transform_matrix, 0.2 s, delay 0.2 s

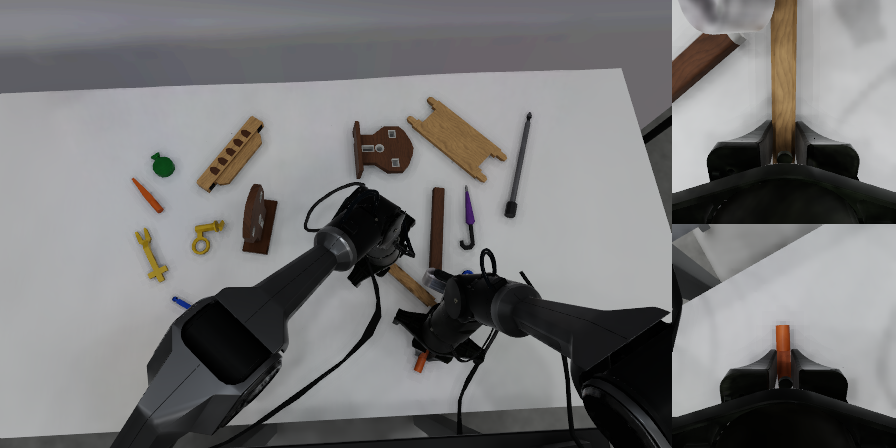R 200 -131 15, -27 13 -96, 46 89 -1, 13. L 355 -71 16, -4 -17 -98, -71 70 -9, 18. Camera 177 18 774, 31 -1 -95, -3 -100 0
right matrix: -0.844 0.464 -0.267 0.200 0.447 0.886 0.127 -0.131 0.296 -0.012 -0.955 0.015; gripper: 0.013
left matrix: -0.704 -0.709 -0.038 0.355 -0.695 0.699 -0.169 -0.071 0.147 -0.093 -0.985 0.016; gripper: 0.018

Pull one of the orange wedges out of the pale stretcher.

right matrix: -0.845 0.466 -0.262 0.202 0.446 0.885 0.137 -0.130 0.296 -0.001 -0.955 0.017; gripper: 0.000
left matrix: -0.704 -0.709 -0.038 0.355 -0.695 0.699 -0.170 -0.072 0.147 -0.093 -0.985 0.016; gripper: 0.006
